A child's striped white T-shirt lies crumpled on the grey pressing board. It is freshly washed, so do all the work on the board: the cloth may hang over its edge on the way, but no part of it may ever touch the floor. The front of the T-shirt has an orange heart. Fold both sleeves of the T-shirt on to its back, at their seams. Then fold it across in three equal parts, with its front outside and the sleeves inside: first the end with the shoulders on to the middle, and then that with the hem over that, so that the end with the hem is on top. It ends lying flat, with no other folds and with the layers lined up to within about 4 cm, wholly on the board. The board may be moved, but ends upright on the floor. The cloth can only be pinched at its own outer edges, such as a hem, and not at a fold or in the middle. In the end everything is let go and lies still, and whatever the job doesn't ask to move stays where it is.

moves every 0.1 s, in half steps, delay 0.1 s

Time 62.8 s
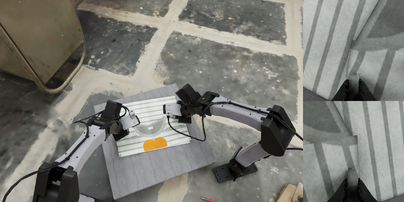C557 R527709365461589523501476597011 L468710351524589538546524414012

hold
L496502499
L496502499
R502498501500500500533 L496500499499500502533
R501496503500500500533 L498500499499500502533
R501494503500500500524 L498498499499500502524
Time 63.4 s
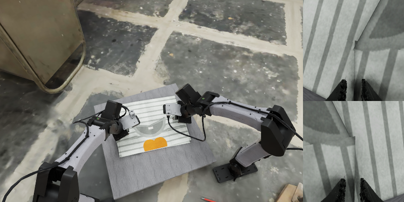C557 R527709366461589523502475597031 L468709352524589539546525415030

R501496496 L500502487493502502500
R499492496 L501498485493502502500
R499488496 L500494487493502502500
R499470496 L500476487493502502500
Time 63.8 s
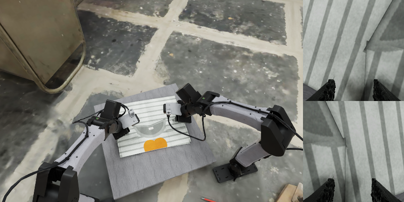C557 R527709366461589524502475597043 L468709353524588541547526416042

R499450496 L500456487493502502500
R499424496 L501430490
R501404496 L505404497
R498434520494494492500 L503426524499508496500
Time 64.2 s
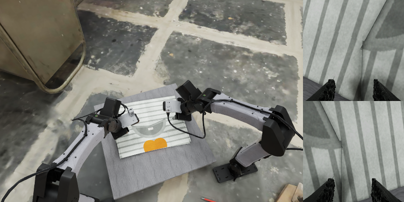C557 R526703367461589524502475597043 L467705351522590537546523414042

R497470543487490483500 L499460542494514492500
R494510563478486476500 L496494558489520490500
R500534538478488478500 L493504542490516492500
R501534530476484477500 L500494544493520489500
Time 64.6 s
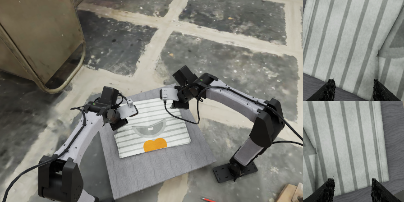C557 R524697377464591522500477597043 L467701358526591532544518412042

R496520532477480480500 L505484550496522486500
R483516560477480480500 L504486571495524484500
R494520538480484483500 L499490548496518486500
R501528528475484479500 L499494542494520487500
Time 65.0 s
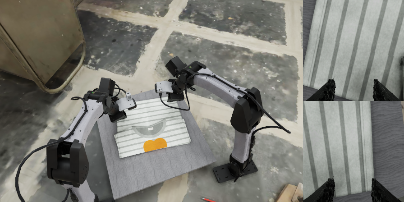C557 R520699389470594514493483598043 L466703368533591526538512408042

R503526522472482476500 L503490543492522487500
R496524539472482476500 L503490556492524485500
R506530527473484479500 L498494544494520487500
R522530490473488481500 L498496525491518489500
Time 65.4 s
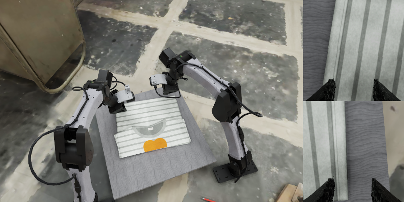C557 R516701400476597508486488598043 L466705378539590520531508405042

R528520465476492484500 L502492520491516489500
R524510459481494488500 L503490522493516489500
R514506471486494491500 L501492517493514489500
R510506476489494494500 L499494508490512491500
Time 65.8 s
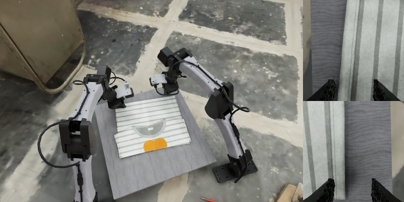C557 R518704400481598502484495599043 L465706384543589515525505403042

R509504480489496494500 L499492504492510491500
R506508481491496495500 L499492504492508491500
R504508487493498496500 L499492504492508491500
R501510490494498498500 L500492506492508491500
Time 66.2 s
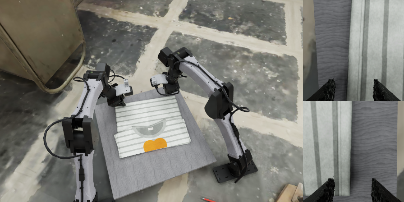C557 R519703399483598499482498598043 L465707387545588512522502402042

R500508494 L500492500494506494500
R499506497 L501492492494506494500
R498504499 L501490485494504494500
L501488490496504494500
